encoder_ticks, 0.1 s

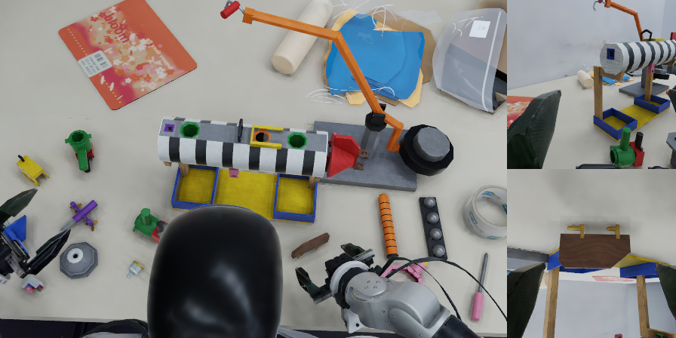R joints 2 -68 6 -49 -101 -42 27, 217 -132 57, 62 33 -71, -47 88 0, 80. L joints 13 51 36 6 -67 -5 -75, 222 275 192, 70 -68 21, -70 -72 0, 81. Camera -101 -28 893, 50 1 -87, 3 -100 0
2072,1276,2122,1485,898,1575,2351,80,2196,2628,2455,2121,1289,1989,1196,81

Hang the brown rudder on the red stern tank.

2013,1310,2176,1520,874,1561,2356,81,2196,2628,2455,2121,1289,1989,1196,82
